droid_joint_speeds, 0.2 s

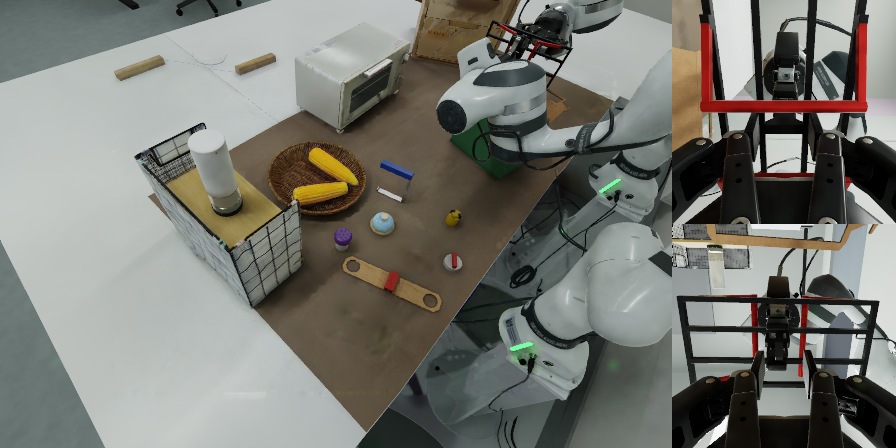R joints 0 -9 16 -133 99 100 56, 430 19 344, -7 100 -2, -100 -7 -1, 34. L joints 9 -18 -16 -140 -98 92 31, 433 70 344, 4 -100 -1, 2 -1 100, 39. Camera 241 956 716, 35 -45 -82, -73 -68 6

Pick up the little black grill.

[0.02, 0.00, -0.02, 0.00, 0.01, 0.01, 0.00, 0.62, 0.01, 0.01, -0.01, 0.01, 0.00, -0.02, 0.01, 0.99]
